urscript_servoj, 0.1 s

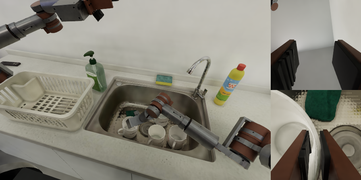R joints -39 104 37 -59 22 74 28, 570 123 -120, 35 31 -88, 63 -78 -3, 10. L joints -8 34 -10 -89 0 -48 89, 555 199 480, -9 -99 11, 97 -6 25, 34. Torso joints 436. Base. Head 15 42. Camera 148 22 536, 71 19 -68, 25 -97 0
servoj([-0.6734, 1.8148, 0.6478, -1.0227, 0.3854, 1.2843, 0.4861]) # right
rq_move(220) # right
servoj([-0.1362, 0.5865, -0.1762, -1.5610, -0.0039, -0.8416, 1.5612]) # left
rq_move(134) # left
set_torso([0.436])
set_base([0.000, 0.000, 0.0000])
set_head([0.2608, 0.7337])

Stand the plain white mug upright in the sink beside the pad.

servoj([-0.6729, 1.8190, 0.6340, -1.0096, 0.3816, 1.2838, 0.4725]) # right
rq_move(255) # right
rq_move(136) # left
set_base([0.000, 0.000, 0.0005])
set_head([0.2605, 0.7320])
